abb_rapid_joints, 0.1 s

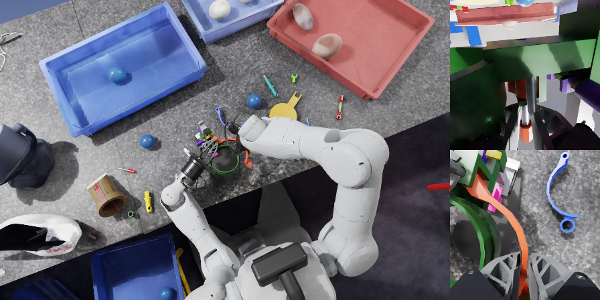R joints 49 -80 -68 -105 157 30 -8, 435 -108 166, 21 7 -98, 45 -89 3, 7. L joints 79 -101 -104 -82 -178 8 77, 479 -12 190, 43 -87 23, 88 46 8, 7. Camera 191 77 1257, 22 -10 -97, -41 -91 0
T_ROB_R: MoveAbsJ [49.0,-79.8,-68.4,-105.2,156.7,29.5,-8.2], vmax, fine, tool0;
T_ROB_R: g_MoveTo 7.0;
T_ROB_L: MoveAbsJ [79.4,-101.4,-103.8,-81.7,-178.1,8.3,76.6], vmax, fine, tool0;
T_ROB_L: g_MoveTo 7.2;

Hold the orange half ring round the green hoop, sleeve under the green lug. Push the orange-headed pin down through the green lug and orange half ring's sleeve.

T_ROB_R: MoveAbsJ [49.1,-79.7,-68.4,-105.5,156.7,29.4,-8.2], vmax, fine, tool0;
T_ROB_R: g_MoveTo 0.0;
T_ROB_L: MoveAbsJ [79.9,-101.3,-103.8,-81.5,-177.2,7.9,75.9], vmax, fine, tool0;
T_ROB_L: g_MoveTo 22.2;
